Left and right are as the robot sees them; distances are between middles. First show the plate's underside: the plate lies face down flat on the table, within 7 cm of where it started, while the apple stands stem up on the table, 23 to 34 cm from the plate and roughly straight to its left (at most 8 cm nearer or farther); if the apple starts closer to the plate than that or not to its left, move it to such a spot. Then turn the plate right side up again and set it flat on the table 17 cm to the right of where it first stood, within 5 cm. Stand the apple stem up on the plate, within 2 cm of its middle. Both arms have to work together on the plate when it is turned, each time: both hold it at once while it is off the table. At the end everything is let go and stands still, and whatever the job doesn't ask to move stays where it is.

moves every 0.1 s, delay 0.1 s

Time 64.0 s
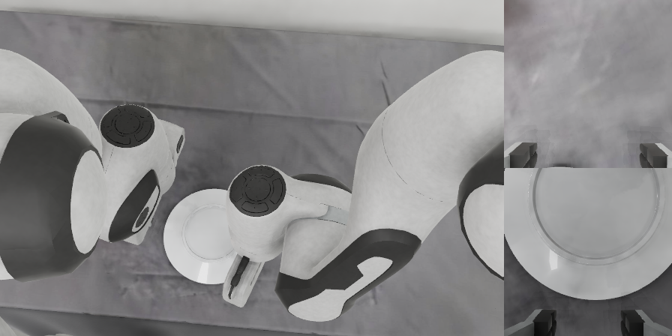C567 R501734306502600497542502591048e558589283 L455733332497600503532498595078e446585278

R503508500 L503512503
R501510500 L502514503
R500512500 L501516503
R499512499 L501515504
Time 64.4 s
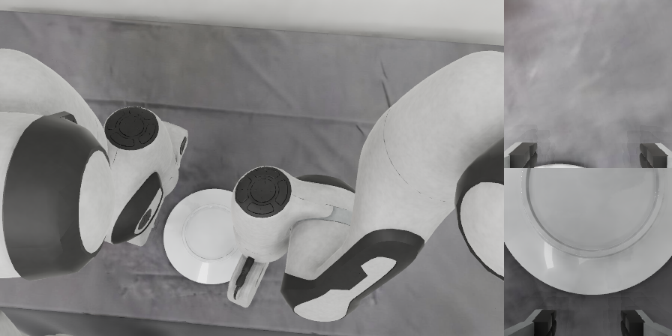C567 R502735306502600498541501591048e557589284 L456734332497600503532498595078e447586278

R498512499 L501514505
R497511500 L501513506
R497510501 L501513507
R496509501 L501513507
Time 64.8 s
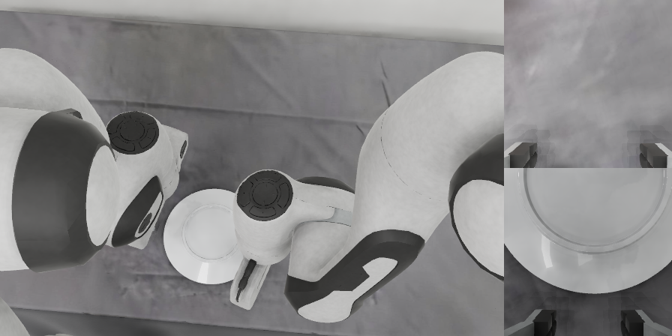C567 R503736305503600498541501591048e557590284 L456736331497600503532498595078e448587280

R496509502 L501513507
R496508502 L501513507
R496508502 L501513507
R496507502 L501513507
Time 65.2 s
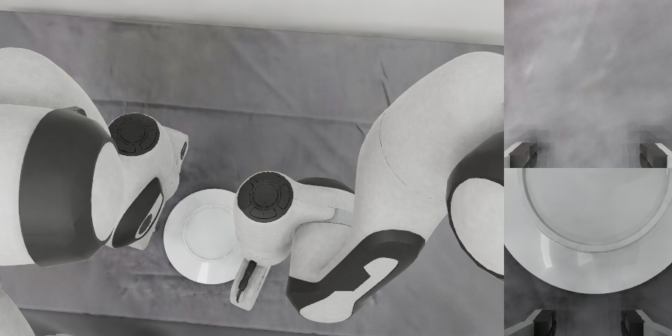C567 R503737305502600498541501591048e556591285 L456737331497600503532498595078e448588281

R497506502 L501513507
R497503502 L501514507
R499501501 L501514507
L501515507
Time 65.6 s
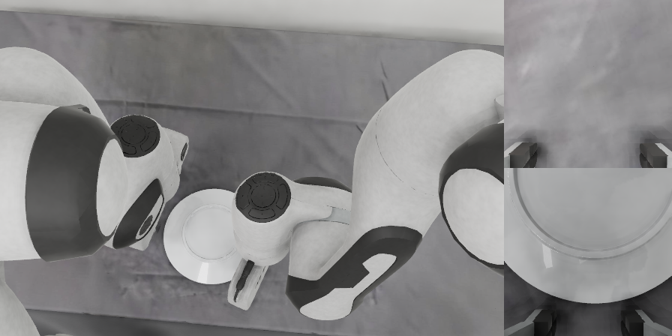C567 R502739305502600497542502591048e556592287 L456738331497600503532498595078e448589282

R500500500 L500500500
hold
hold
hold
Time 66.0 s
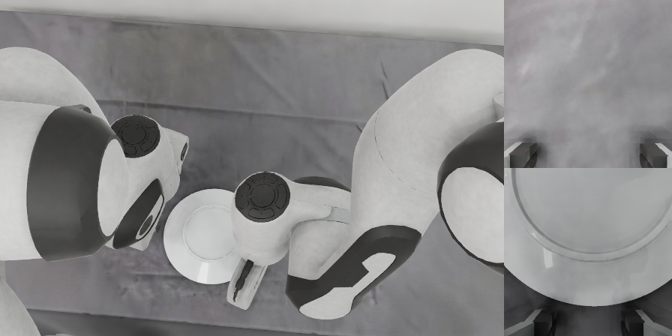C567 R502739306502600497542501591048e556593287 L456738331497600503532498595078e449589282

hold
L506502500
L512505499
R501500500 L513505499
R501501500 L512505499
L508505499
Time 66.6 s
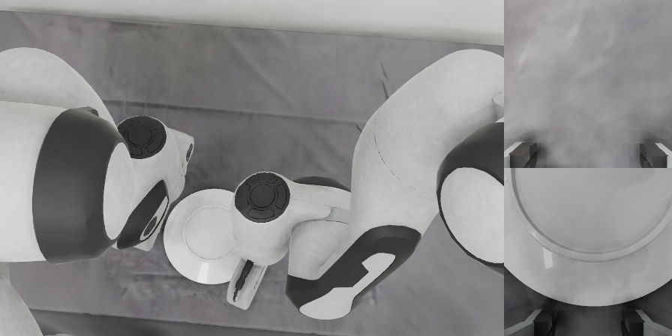C567 R502739306502600498542501591048e556593287 L459738331497600503533498594078e450589282

R500502500 L505505500
R500503500 L504505500
R500503500 L505505500
R500504499 L506505499
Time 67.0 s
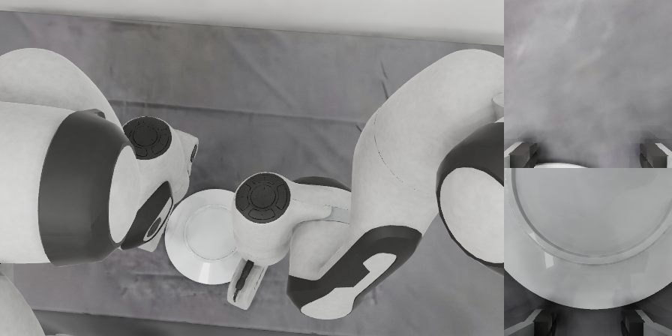C567 R502739306502600498542501591048e556593287 L460738331497600503533498594078e451589282

R500504499 L506505499
R500505499 L506505499
R500505499 L506505499
R500505500 L507505499
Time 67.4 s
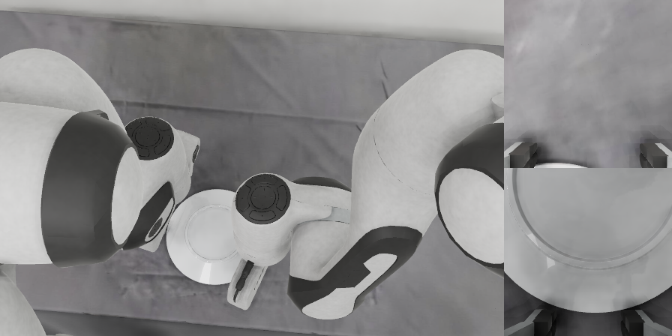C567 R502739306502600498542501591048e556593287 L461738331497600503533498594078e451589282

R499505500 L508505499
R499505500 L509505499
R498505500 L510505498
R498505500 L511505498
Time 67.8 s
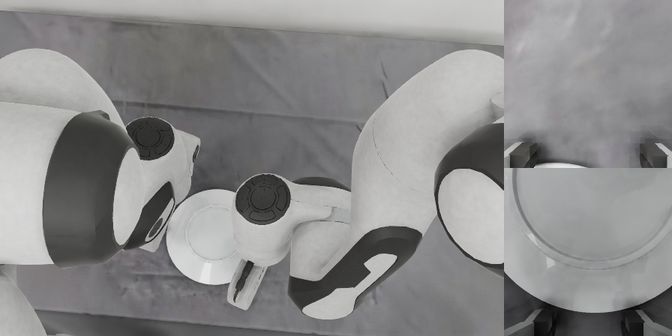C567 R502739306502600498542501591048e555593287 L461738331497600503533498594078e452589282

R497505500 L513506498
R495505501 L514506498
R494505501 L515506497
R493505501 L516507497
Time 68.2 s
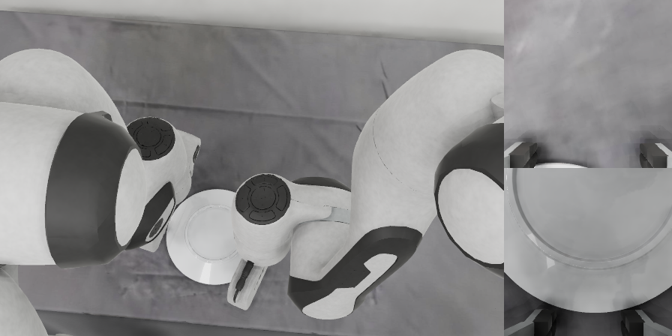C567 R502739306502600498542501591048e555593287 L461738331497600503533498594078e452589282

R491504501 L517507497
R490504502 L518508497
R488504502 L519508496498499499500
R486503503 L521509496
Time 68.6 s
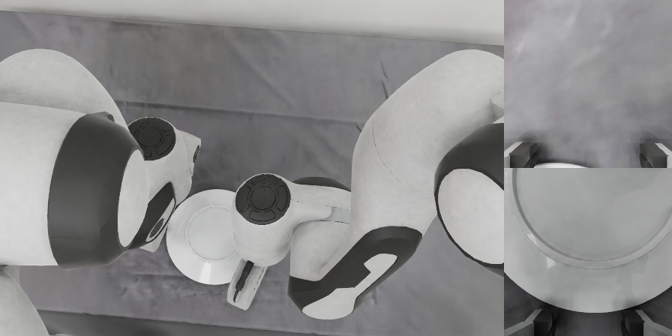C567 R502739306502600498542501591048e555593287 L461738331496600503533498594078e452589282

R484503503 L523510495
R483503503 L526511495497499500500
R481503504 L528512494496499500500
R481503504 L530512494496499500500
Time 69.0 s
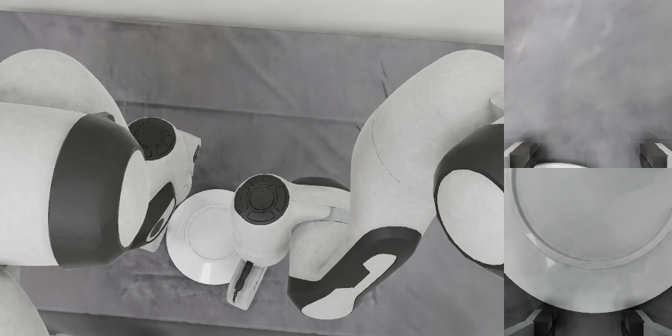C567 R502739306503600499542500591048e555593287 L461738331496600503533498594078e452589282

R480503504 L531511494497499499500
R480503504 L532509494497499499500
R480503504 L533507493
R480503504 L533504493497499498500
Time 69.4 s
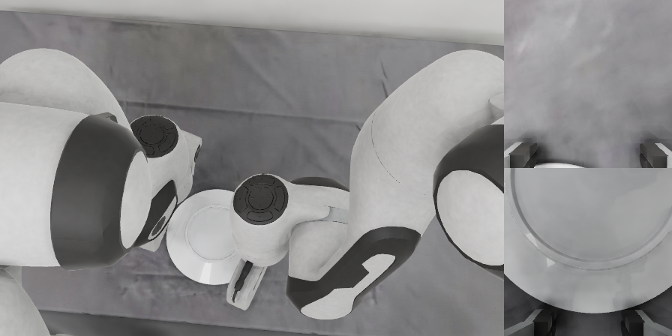C567 R502739306503600499542500591048e555593287 L461738331495600502533500594078e453589282

R480503504 L534501493497500496500
R480503504 L534499493497500494500
R480503504 L534496493497500492500
R480503504 L534494493496500488500
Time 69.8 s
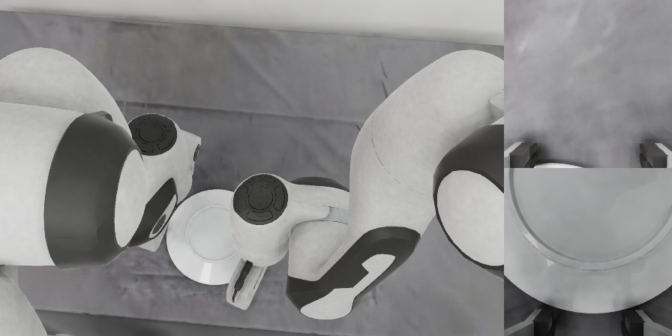C567 R502739306503600499542500591049e555593287 L461738330496600501532500595078e451589282

R480503504 L535492494496501485500
R480503504 L535490493495501482500
R480503504 L535489493495501480500
R480503504 L535489491494501478500
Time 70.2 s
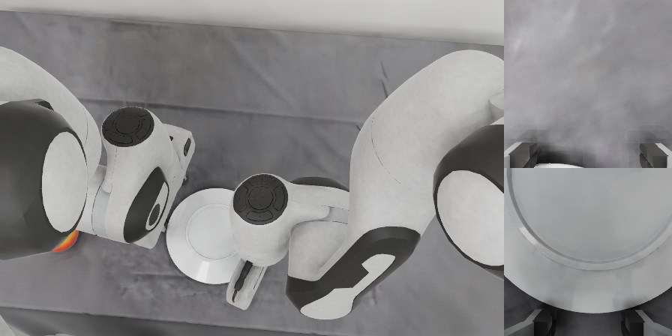C567 R502739306503600499542500591049e555593287 L461736331508600498531499595078e440589281

R480503504 L535490490494502476500
R480503504 L536495491493503475500
R481503504 L536498492493504473500
R481503504 L537502494492507473500
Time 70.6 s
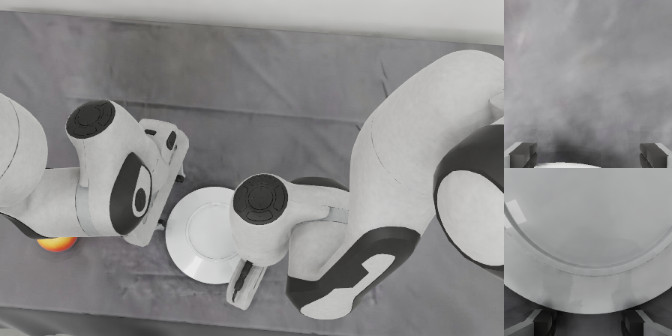C567 R502739306503600499542500591049e555593287 L461732330525597495532497595078e424589278

R482503503 L538503496491510473500
R482503503 L539504498491514477500
R483503503 L540504498491517482500
R483503503 L539504497493518489500
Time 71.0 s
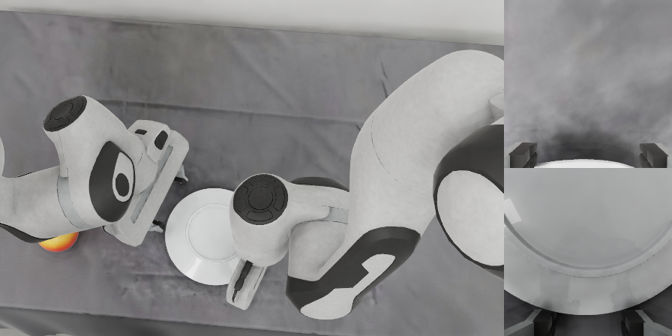C567 R502739306503600499542500591049e555593287 L462733329539591486540497591078e412593277

R483503503 L538502497494518495500
R483503503 L537502498497515504500
R484503503 L535503498498511510500
R484503503 L533503497500507515500
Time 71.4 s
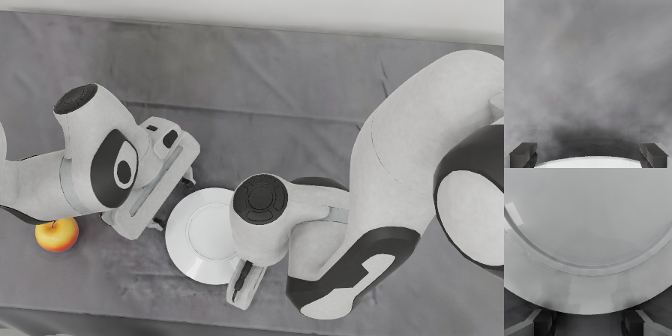C567 R502739306503600499542500591049e555593287 L464734329536591478554499584078e413595279

R484503503 L531501495500503518500
R484503503 L530500495501501519500
R485503503 L529500495502500518500
R485503503 L529501494502502515500
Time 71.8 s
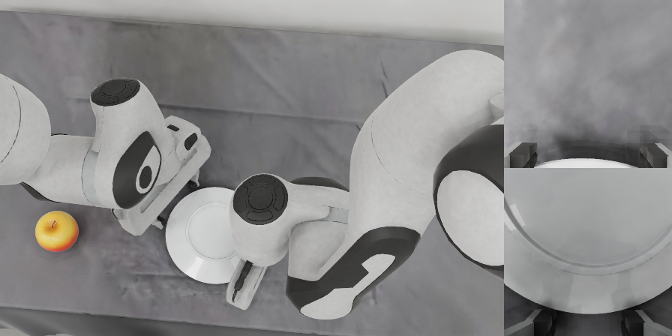C567 R502739306503600499542500591049e555593287 L464734329516596478558509581078e426591281

R485503503 L528502492502503511500
R485503503 L528503489500504507500
R485503503 L528504487499504504500
R485503503 L528504486498504502500
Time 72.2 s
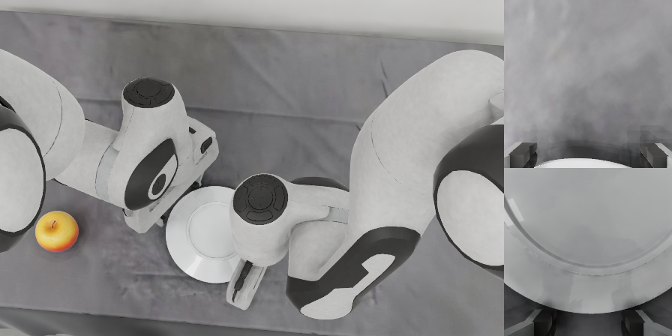C567 R502739306503600499542500591049e555593287 L464734330502598480560515578078e435589281

R485503503 L528503485498505501500
R486503503 L528503483497507501500
R486503502 L528504481496508500500
R486503502 L527505480496509500500
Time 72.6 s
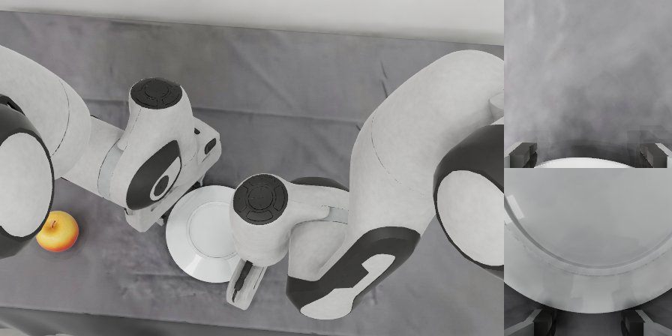C567 R502739306503600499542500591049e555593287 L465733330499598482562515577078e436588280

R487503502 L527506479495509500500
R487503502 L526507478494510500500
R487503502 L525507478494510499500
R487503502 L525507477494509499500
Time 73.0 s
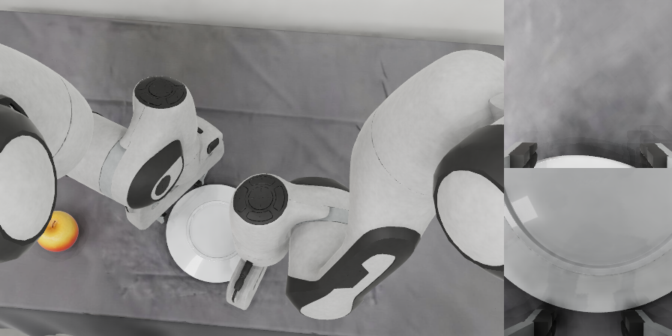C567 R502739306503600498543500590049e555593287 L465733331498598483564515576078e437588280

R487503502 L525507477494509499500
R487503502 L525507477494509499500
R487503502 L525507477494508499500
R487503502 L525508477494508499500
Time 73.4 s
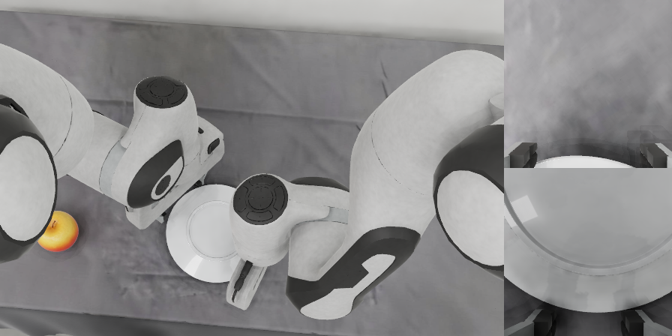C567 R502739306503600498543500590049e555593287 L465732331497598483564515575078e437588280

R487503502 L525508477494508499500
R487503502 L525508477494508499500
R487503502 L525508477494508498500
R488503502 L525507477494508499500
R488503502 L524507478494508499500
R489503502 L522504478490508497500
R490503502 L520501478486507494500
R491503501 L519498479483504492500
R492503501 L518495481481501491500
R493503501 L518492482480497491500
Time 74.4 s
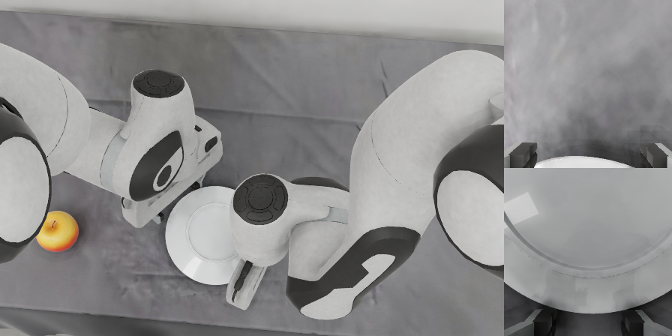C567 R502739306503600498543500590048e555593287 L464731329498597475565520573078e436587279

R494503501 L518489484480493492500
R495503501 L519488484479489493500
R496503500 L518487484479486494500
R496503500 L519486485480483495495
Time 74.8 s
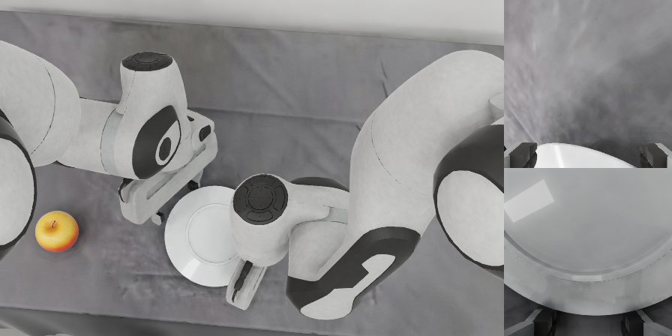C567 R502739306503600498543500590048e555593287 L465727327505592460557530576078e434587279

R497503500 L521486486481481497495
R497503500 L522486487482480499494
R497503500 L523485489482479501500
R497503500 L523485491483478502495
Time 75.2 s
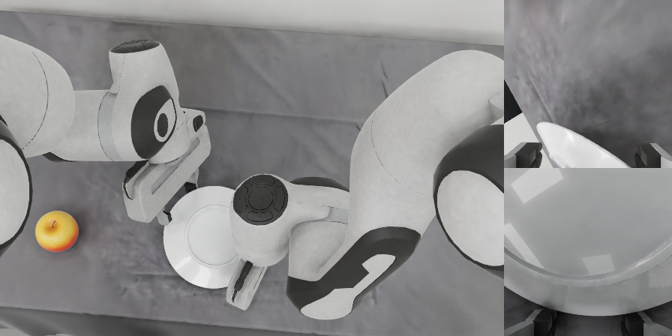C567 R502739306503600499543500590048e555593287 L467723324514585449541542581068e433587279

R497503500 L522484494483478503495
R497503500 L521485496484478504495
R497503500 L521485497485478505492
R497503500 L521486498486478507491
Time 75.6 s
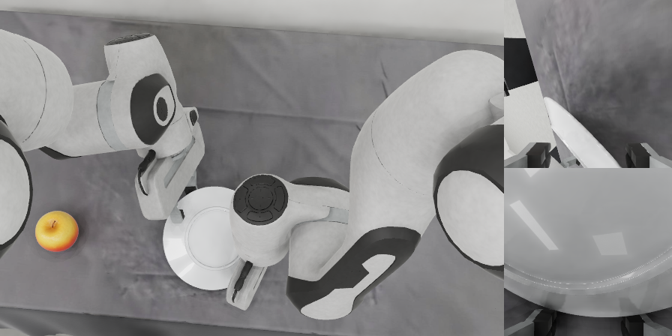C567 R502739306503600499543500590048e555593287 L470719323522579442519555582057e433587279

R497503500 L520486499486479507495
R497503500 L520487500486480508492
R497503500 L519488502487481508491
R497503500 L519489503488481509491
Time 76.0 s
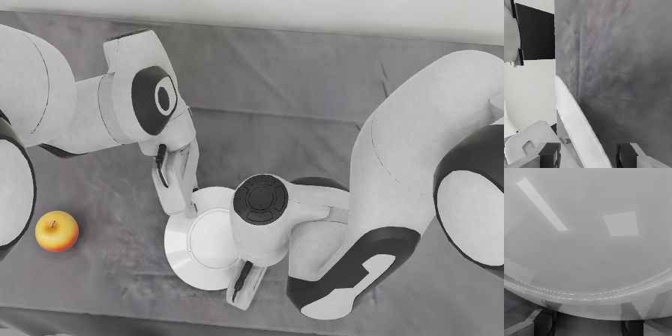C567 R502739306503600499543500591048e555593287 L474716322528574439496564576037e434587279

R497503500 L519490504488481509500
R497503500 L517491504489483509491
R497503500 L516491504490485508492
R497503500 L514492504493490505495
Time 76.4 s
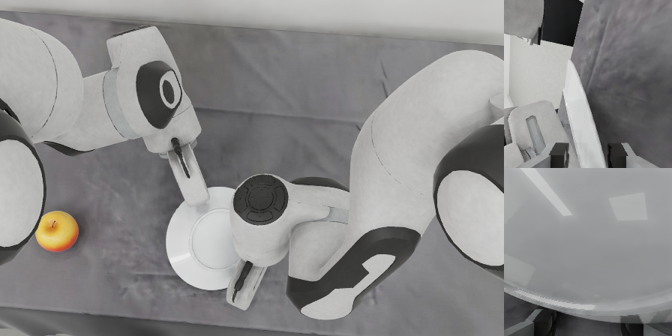C567 R502739306503600499543500591048e555593287 L477715322531572438475569567024e436587279

R497503500 L512492503495495502492
R499500500499500501500 L511491502497497499491
R501498500500501500500 L511490500497498498493
R503495499 L513491499498499497494
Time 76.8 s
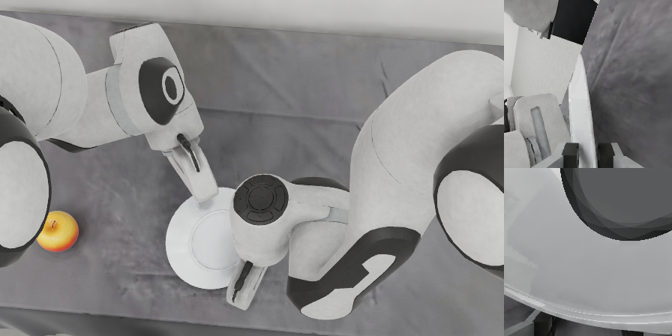C567 R502739306503600499543500590048e555592287 L478713322531571436467571563014e437587279

R506493498 L514490498499500497495
R514483497499500501500 L512491499500500496495
R522473496 L511492499501500495506
R523462500494496506500 L509493497502499493500
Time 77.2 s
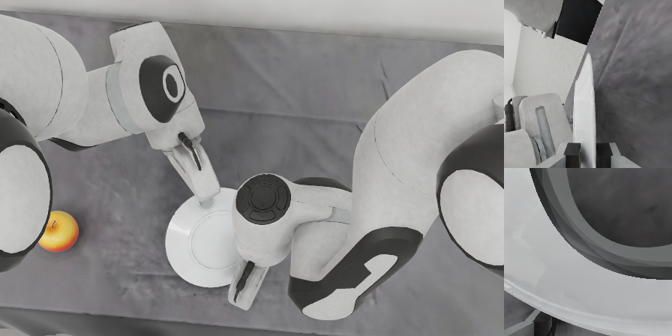C567 R503738305502600498543501590048e557592286 L479712322531570436466571562011e437586278

R524454504491493510500 L506492496503499491506
R523454507488491513500 L503490492505499488500
R523459508487490514500 L500489488506499485500
R520464506485489515500 L498488485506499483500
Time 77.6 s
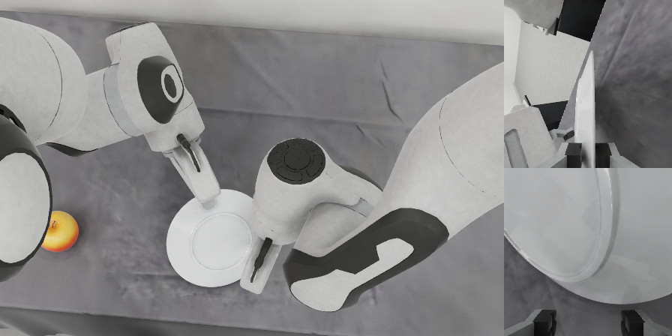C567 R506727309490599488538514592048e571587282 L480710321535569437470572562009e437585276

R514468504484488516500 L497487483507500482506
R507470502482488518495 L497488483507501482500
R501470504481488520495 L497489483506502483500
R496470505481488521500 L496490483505503483506
